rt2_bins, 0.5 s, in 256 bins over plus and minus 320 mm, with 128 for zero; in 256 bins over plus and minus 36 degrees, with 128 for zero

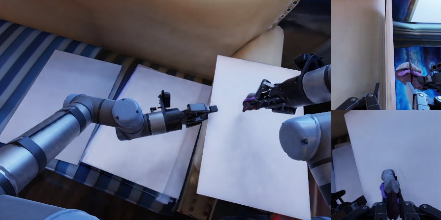R 400 -290 308, 21 37 -91, -45 -79 -42, 19. L 408 -174 230, 18 -98 2, 3 2 100, 46. Camera 122 -2 875, 42 -2 -91, -2 -100 1

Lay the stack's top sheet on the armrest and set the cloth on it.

0 123 119 123 128 128 128 254 124 126 129 134 126 163 70
